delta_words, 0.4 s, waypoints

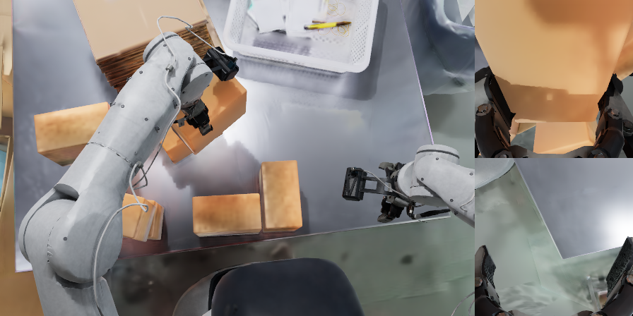R 341 1066 160, -8 100 1, 21 1 98, 120. L -98 947 315, 1 100 1, 66 0 -75, 88. Camera 1261, 0 97 23, 100 0 0

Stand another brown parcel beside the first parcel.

R right 65 down 4 away 15 tipaway 1 cw 1 tipleft 1 open 1 L right 101 down 37 near 16 cw 18 tipright 1 close 22
